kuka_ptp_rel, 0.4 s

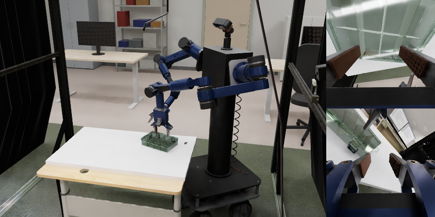R joints 127 -48 115 127 50 66, 397 -132 81, 72 61 -34, 63 -35 70, 40. L joints 4 86 -54 77 -69 76, 379 14 62, -10 -11 -99, 69 -72 1, 75. Camera 980 1676 882, -32 -88 -34, -94 34 0

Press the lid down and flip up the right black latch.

R: PTP_REL {A1 0.11, A2 -0.04, A3 0.13, A4 0.67, A5 0.23, A6 11.53}
R: GRIP(42.4)
L: PTP_REL {A1 -0.02, A2 2.08, A3 3.33, A4 -0.37, A5 -1.22, A6 5.21}
L: GRIP(75.4)
